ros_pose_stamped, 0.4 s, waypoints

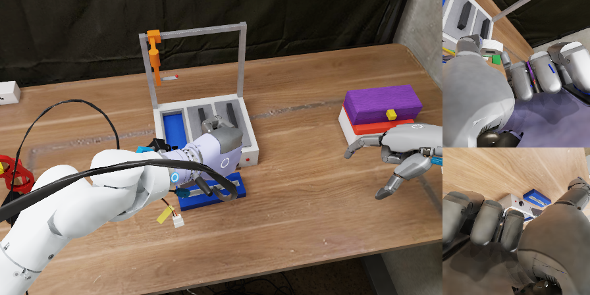R 421 -301 188, -8 42 -90, -99 -17 1, 92, tips -77 -107 229, -76 -218 230, -30 -142 132, -9 -145 128, 10 -152 121. L 531 11 258, 92 1 -38, 3 -100 6, 33, tips -57 151 216, -57 198 218, -24 158 120, -4 160 116, 15 165 107. Camera 37 98 885, 59 -13 -79, -22 -98 0
right_pose: {position: {x: 0.4207, y: -0.3007, z: 0.1875}, orientation: {x: -0.745, y: 0.631, z: 0.170, w: 0.137}}
right_gripper: {position: 0.0923}
right_thumb: {thumb_x: -0.0765, thumb_y: -0.1071, thumb_z: 0.2294}
right_index: {index_x: -0.0758, index_y: -0.2176, index_z: 0.2298}
right_middle: {middle_x: -0.0301, middle_y: -0.1420, middle_z: 0.1320}
right_ring: {ring_x: -0.0094, ring_y: -0.1445, ring_z: 0.1283}
right_little: {little_x: 0.0098, little_y: -0.1516, little_z: 0.1206}
left_pose: {position: {x: 0.5311, y: 0.0114, z: 0.2579}, orientation: {x: 0.831, y: 0.030, z: 0.556, w: 0.014}}
left_gripper: {position: 0.0328}
left_thumb: {thumb_x: -0.0570, thumb_y: 0.1514, thumb_z: 0.2157}
left_index: {index_x: -0.0568, index_y: 0.1975, index_z: 0.2177}
left_middle: {middle_x: -0.0245, middle_y: 0.1576, middle_z: 0.1198}
left_ring: {ring_x: -0.0036, ring_y: 0.1596, ring_z: 0.1161}
left_little: {little_x: 0.0154, little_y: 0.1654, little_z: 0.1074}

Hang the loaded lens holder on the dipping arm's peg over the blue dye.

right_pose: {position: {x: 0.4207, y: -0.3007, z: 0.1875}, orientation: {x: -0.745, y: 0.630, z: 0.170, w: 0.137}}
right_gripper: {position: 0.0950}
right_thumb: {thumb_x: -0.0765, thumb_y: -0.1072, thumb_z: 0.2294}
right_index: {index_x: -0.0756, index_y: -0.2173, index_z: 0.2299}
left_pose: {position: {x: 0.5643, y: 0.0099, z: 0.3192}, orientation: {x: 0.810, y: 0.202, z: 0.546, w: -0.071}}
left_gripper: {position: 0.0000}
left_thumb: {thumb_x: -0.0570, thumb_y: 0.1513, thumb_z: 0.2157}
left_index: {index_x: -0.0567, index_y: 0.1973, index_z: 0.2177}
left_middle: {middle_x: -0.0245, middle_y: 0.1577, middle_z: 0.1197}
left_ring: {ring_x: -0.0036, ring_y: 0.1597, ring_z: 0.1160}
